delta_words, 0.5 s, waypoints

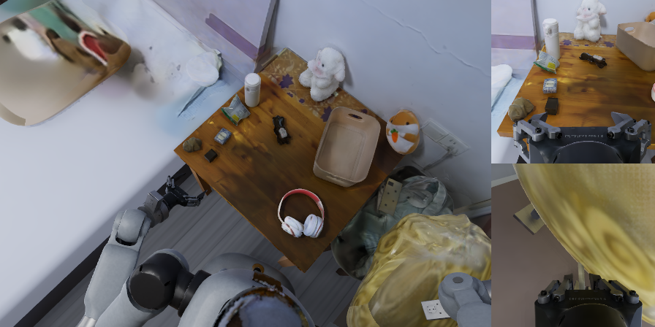R 611 950 -118, 53 82 -21, -4 27 96, 27. L -177 1090 309, 51 58 63, 78 -1 -62, 102. Camera 1268, 0 94 33, 100 0 0

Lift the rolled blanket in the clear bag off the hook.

R right 5 down 7 near 2 tipaway 0 close 27
